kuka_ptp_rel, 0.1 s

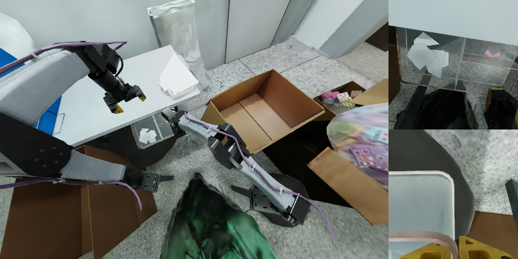R joints 58 165 139 -49 -4 115, 297 193 -93, 8 25 -96, -82 -53 -21, 2. L joints 9 95 84 -73 -4 -33, 317 368 158, 10 8 -99, 67 -74 1, 92. Camera 57 11 559, 38 11 -92, 14 -99 -6

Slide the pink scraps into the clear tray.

R: GRIP(0.0)
L: PTP_REL {A1 0.07, A2 -0.02, A3 -0.03, A4 0.01, A5 0.01, A6 0.07}
L: GRIP(93.0)
